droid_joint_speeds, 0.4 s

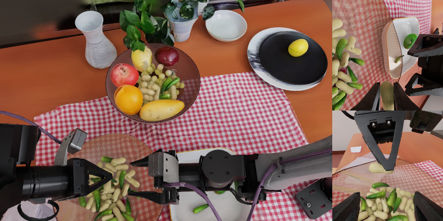R joints 62 107 42 57 -1 0, 228 40 156, 45 88 -14, 89 -45 0, 56. L joints -32 101 74 -44 45 -20, 259 99 162, -17 -73 -67, -27 -61 74, 14. Camera 117 25 698, 38 -19 -91, -45 -89 0

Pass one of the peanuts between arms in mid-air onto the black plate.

[0.00, 0.00, 0.00, 0.00, 0.00, 0.00, 0.38, 0.00, -0.01, -0.02, 0.02, 0.00, 0.00, 0.91]
